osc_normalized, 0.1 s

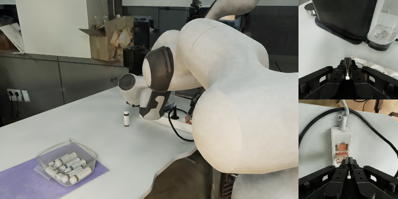R 456 -171 98, 31 29 -90, -17 95 25, 1. L 723 -134 62, 39 -67 -63, -87 -49 -1, 2. Camera -40 698 555, 60 -70 -38, -76 -65 0

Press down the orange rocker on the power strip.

[0.001, 0.002, -0.001, 0.000, 0.000, 0.000, 1.00, 0.000, 0.000, 0.000, 0.000, 0.000, 0.000, 0.96]
